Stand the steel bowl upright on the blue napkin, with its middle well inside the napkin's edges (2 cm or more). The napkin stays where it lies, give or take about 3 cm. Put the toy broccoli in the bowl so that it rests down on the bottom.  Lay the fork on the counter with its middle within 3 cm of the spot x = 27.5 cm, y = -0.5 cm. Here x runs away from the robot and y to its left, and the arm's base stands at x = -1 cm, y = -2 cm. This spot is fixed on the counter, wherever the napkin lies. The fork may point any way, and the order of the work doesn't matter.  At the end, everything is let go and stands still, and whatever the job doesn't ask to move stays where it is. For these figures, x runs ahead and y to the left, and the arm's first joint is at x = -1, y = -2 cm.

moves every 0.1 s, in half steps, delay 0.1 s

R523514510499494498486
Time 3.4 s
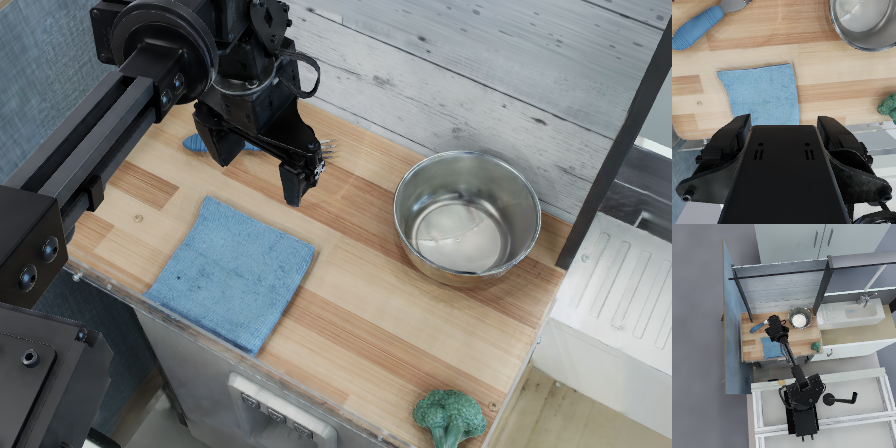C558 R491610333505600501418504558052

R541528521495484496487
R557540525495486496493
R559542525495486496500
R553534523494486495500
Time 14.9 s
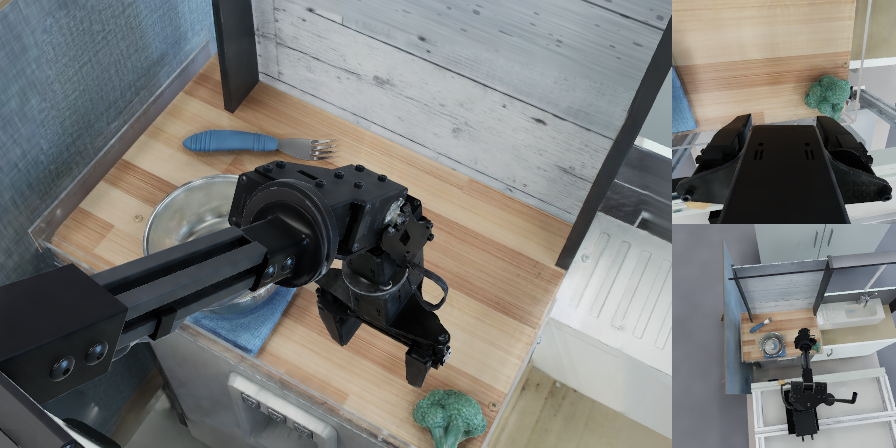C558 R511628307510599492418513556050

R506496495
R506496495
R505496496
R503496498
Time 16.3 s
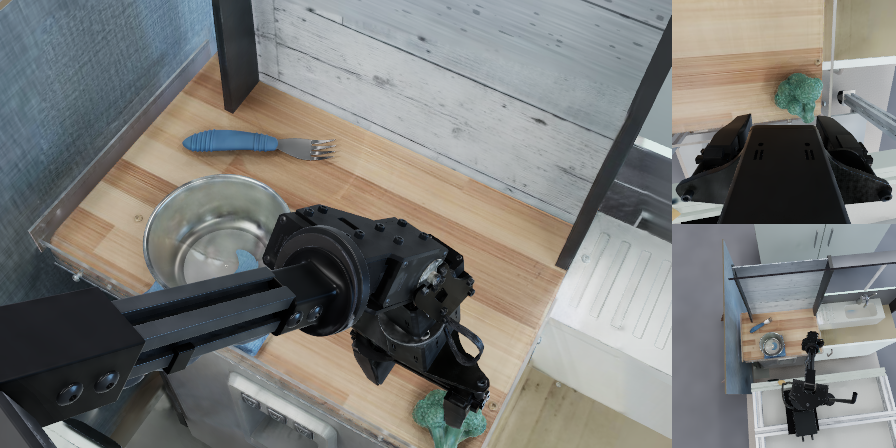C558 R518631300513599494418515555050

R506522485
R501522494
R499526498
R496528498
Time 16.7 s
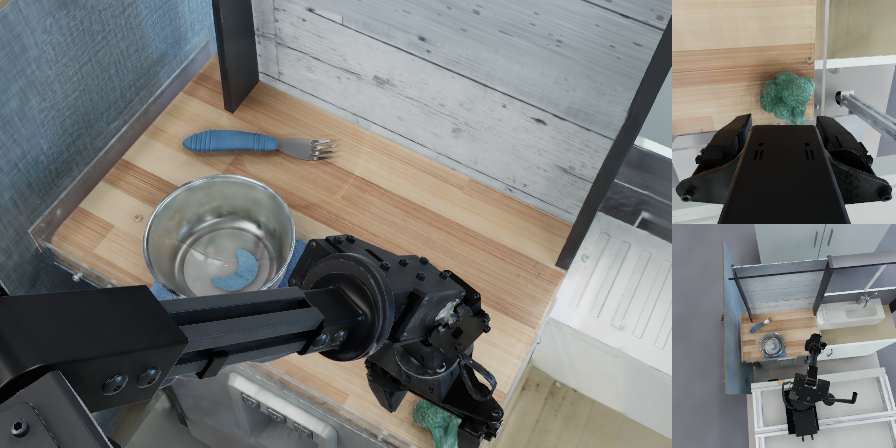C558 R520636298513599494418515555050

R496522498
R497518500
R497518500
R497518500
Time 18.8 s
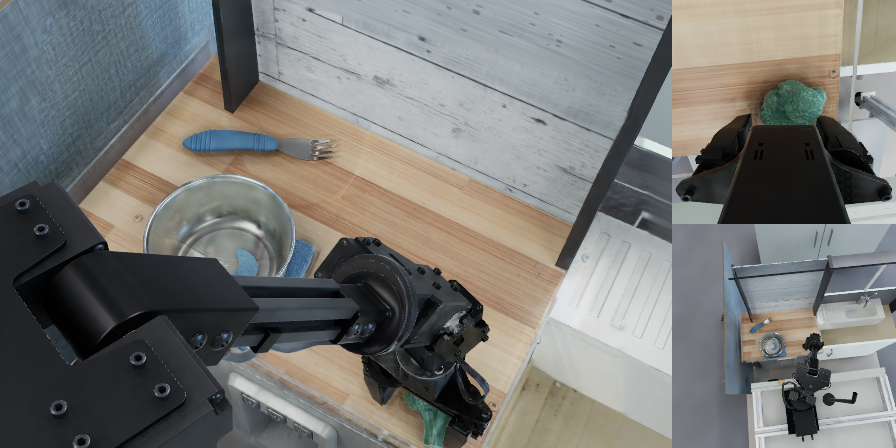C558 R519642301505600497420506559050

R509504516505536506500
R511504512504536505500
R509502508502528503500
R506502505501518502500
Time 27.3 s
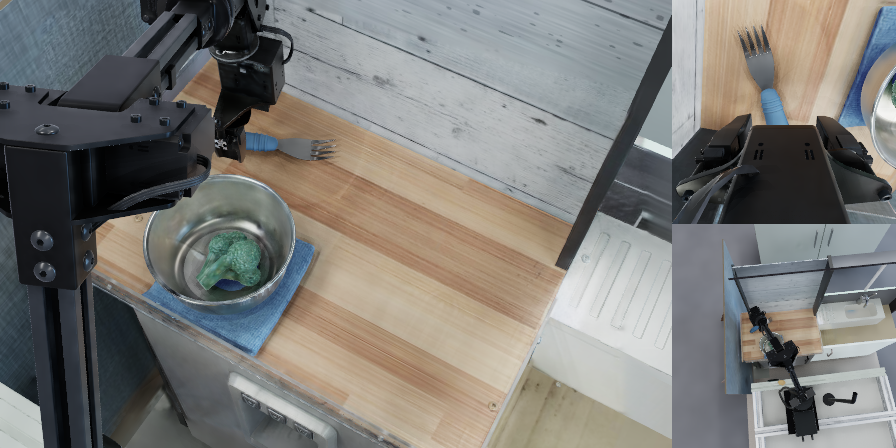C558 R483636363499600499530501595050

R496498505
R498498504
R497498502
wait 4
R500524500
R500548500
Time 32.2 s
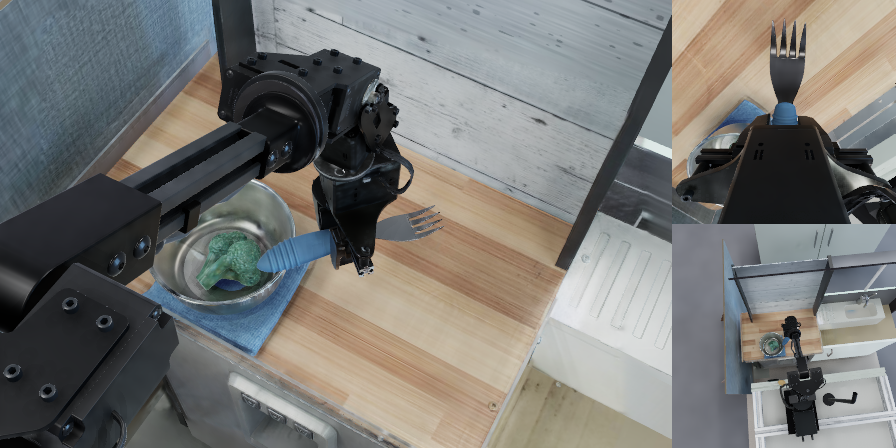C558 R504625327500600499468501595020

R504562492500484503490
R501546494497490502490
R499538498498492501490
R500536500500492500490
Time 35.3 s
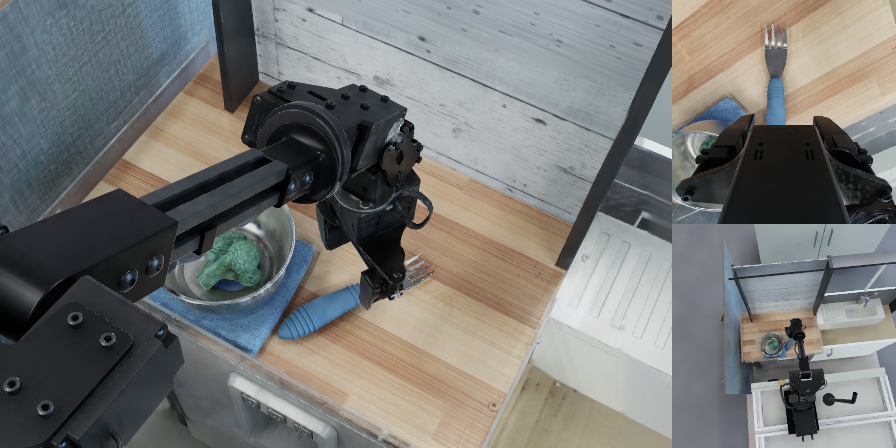C558 R509624321498600499452500588050

R509482496
R500494500
R500496500
R499496498
R500494500
hold
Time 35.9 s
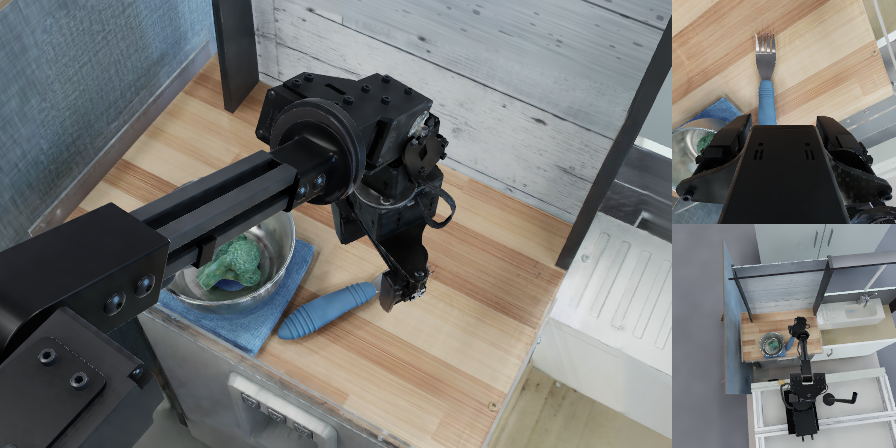C558 R510622321499600500453499588050

hold
hold
hold
hold
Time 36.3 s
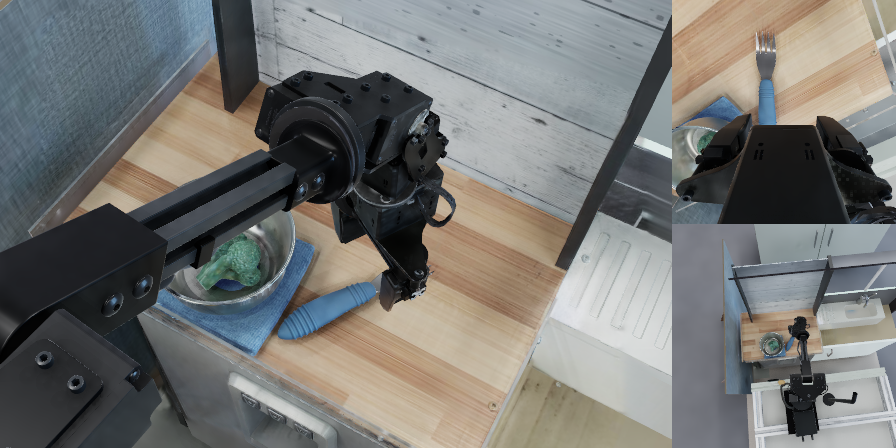C558 R510622321499600500452499588050

hold
hold
hold
hold
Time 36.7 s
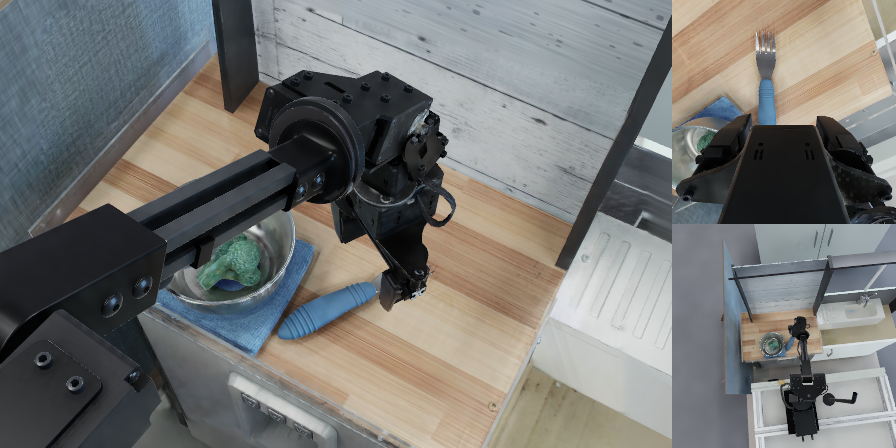C558 R510622321499600500452499588050

hold
hold
hold
hold
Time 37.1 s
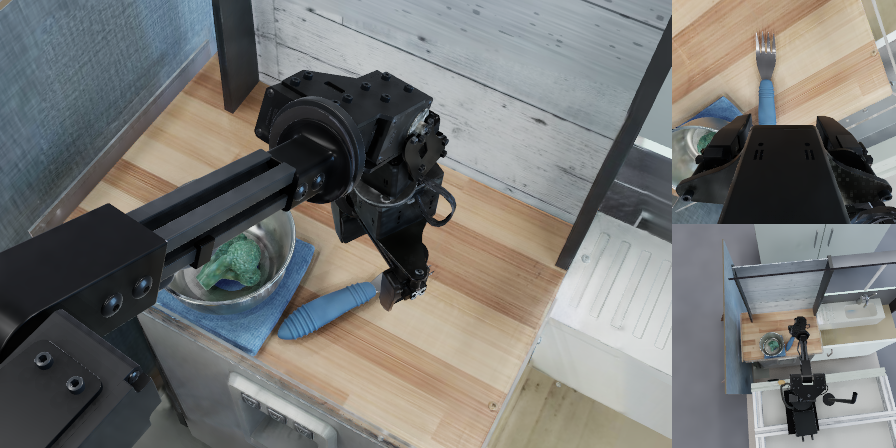C558 R510622321499600500452499588050

hold
hold
hold
hold
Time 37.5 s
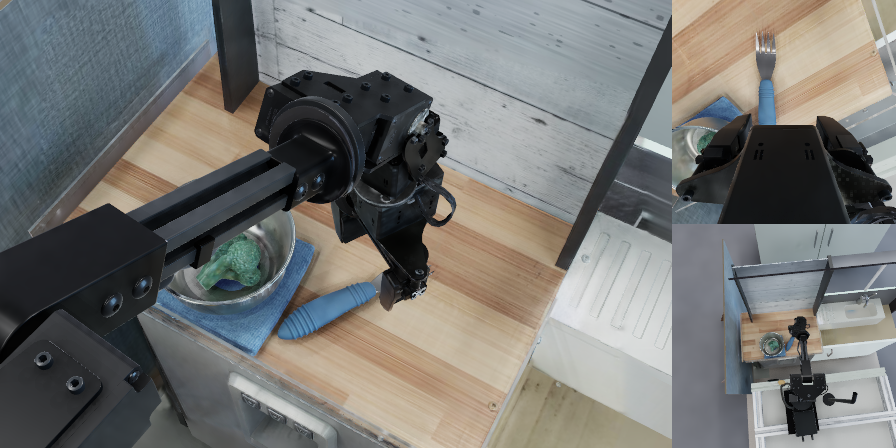C558 R510622321499600500452499588050

done
